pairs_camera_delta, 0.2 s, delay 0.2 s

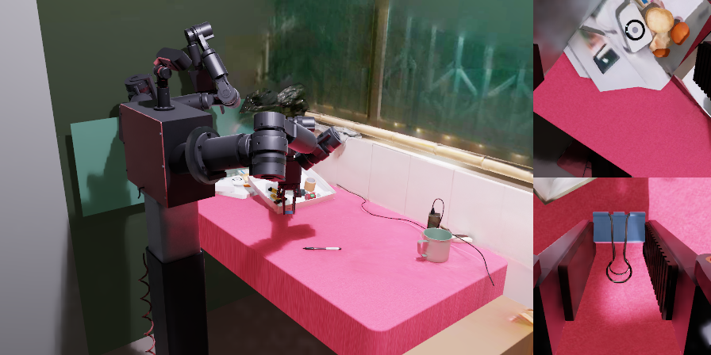R 90 133 2047, 0 94 34, 100 -3 7, 31. L -235 -280 2232, 22 83 52, 95 -7 -29, 86. Camera 861, 0 -94 -34

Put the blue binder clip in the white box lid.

R: position x=+1 y=-25 z=-8 rotation rx=+0.5 ry=+0.3 rz=+0.5 grip=-5 | L: position x=-2 y=-1 z=+2 rotation rx=+0.0 ry=+0.1 rz=+0.0
